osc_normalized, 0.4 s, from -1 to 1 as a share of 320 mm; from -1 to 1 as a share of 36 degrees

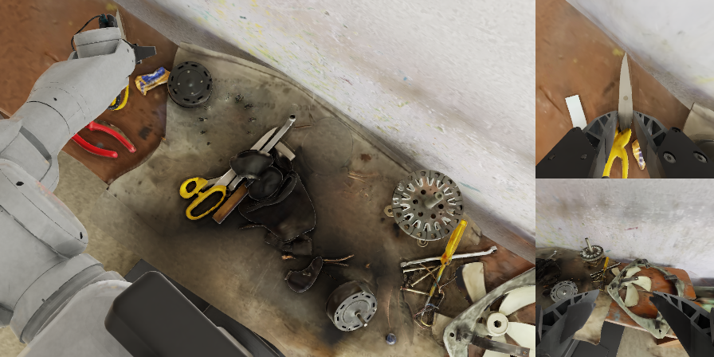R 241 -406 255, 74 31 -60, 37 -93 -3, 79. L 305 557 32, 25 34 -91, 80 -60 0, 20. Camera 114 -28 1313, 16 15 -98, 68 -73 0

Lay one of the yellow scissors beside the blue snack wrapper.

[0.000, 0.000, 0.000, 0.000, 0.000, 0.000, -1.00, -0.001, -0.002, -0.052, 0.000, 0.000, 0.000, 0.88]
